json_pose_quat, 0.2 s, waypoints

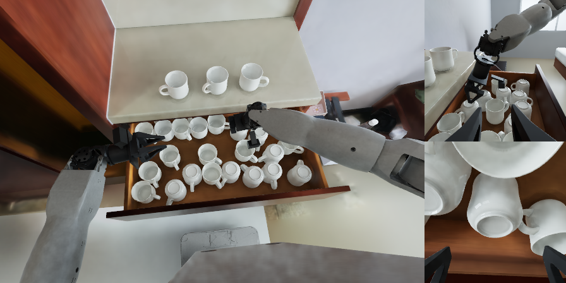R 569 -119 133, 36 4 -93, -12 99 0, 88. L 427 174 328, 16 -99 1, -99 -16 0, 28. Base. Head -6 66. Camera 166 53 897, 40 -4 -91, -10 -99 0
{"right": {"position": [0.569, -0.119, 0.133], "rotation": [0.183, -0.058, 0.981, 0.010], "gripper": 0.088}, "left": {"position": [0.427, 0.174, 0.328], "rotation": [0.459, 0.536, -0.458, 0.540], "gripper": 0.028}, "base": [0.000, 0.000, 0.000], "head": [-0.099, 1.152]}

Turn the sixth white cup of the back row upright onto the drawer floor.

{"right": {"position": [0.569, -0.119, 0.103], "rotation": [0.180, -0.060, 0.982, 0.010], "gripper": 0.090}, "left": {"position": [0.427, 0.173, 0.328], "rotation": [0.463, 0.538, -0.453, 0.539], "gripper": 0.030}, "base": [0.000, 0.000, -0.001], "head": [-0.099, 1.156]}
